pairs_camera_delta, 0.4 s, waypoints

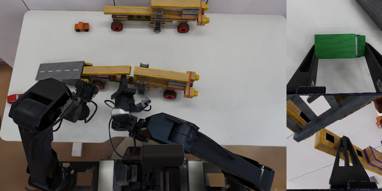R -72 -72 905, 1 -95 33, -50 28 82, 0. L -286 18 979, -43 -17 89, 73 -64 23, 62. Camera 954, 0 -32 -95

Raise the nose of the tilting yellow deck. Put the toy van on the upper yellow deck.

R: position x=-2 y=+2 z=-3 rotation rx=+0.0 ry=-0.3 rz=-0.2 | L: position x=+0 y=+0 z=+0 grip=-41
